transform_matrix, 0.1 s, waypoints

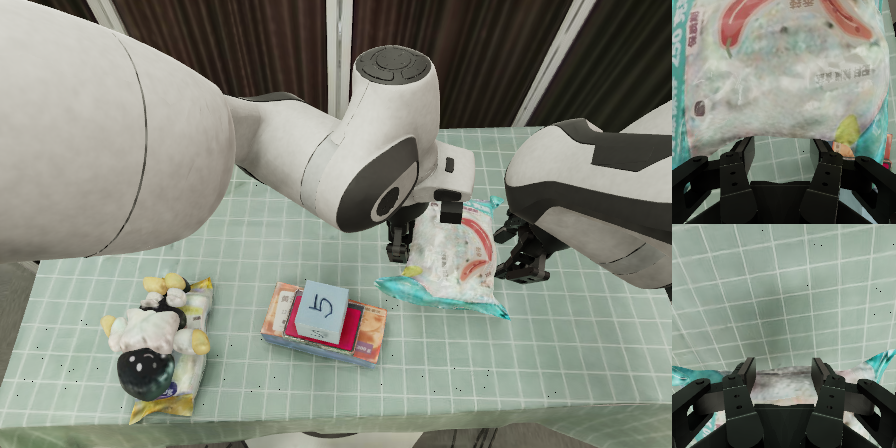R 425 -238 161, 4 27 -96, -99 14 0, 50. L 442 -90 160, -4 -17 -99, -99 14 1, 50. Camera 133 -2 756, 48 3 -88, 6 -100 0
right matrix: -0.130 -0.991 0.038 0.425 -0.954 0.135 0.267 -0.238 -0.270 -0.002 -0.963 0.161; gripper: 0.050
left matrix: -0.137 -0.990 -0.038 0.442 -0.976 0.141 -0.166 -0.090 0.170 0.015 -0.985 0.160; gripper: 0.050

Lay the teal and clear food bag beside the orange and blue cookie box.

right matrix: -0.110 -0.993 0.032 0.403 -0.956 0.115 0.271 -0.242 -0.273 0.000 -0.962 0.161
left matrix: -0.114 -0.993 -0.021 0.407 -0.972 0.116 -0.206 -0.126 0.207 -0.003 -0.978 0.162
